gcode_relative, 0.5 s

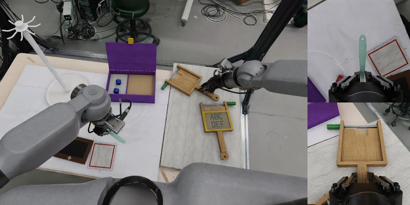R 565 24 16, 24 48 -85, 90 -44 0, 22. L 254 395 85, 5 6 -100, -90 44 -2, 11. Camera 6 173 872, 46 7 -88, 15 -99 0

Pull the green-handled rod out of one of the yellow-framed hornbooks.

T1 G91 G1 X0.0 Y0.0 Z0.0 A0.0 B0.0 C0.0 S0.2
T2 G91 G1 X31.8 Y-54.7 Z-10.7 A4.5 B-2.7 C-14.6 S0.0
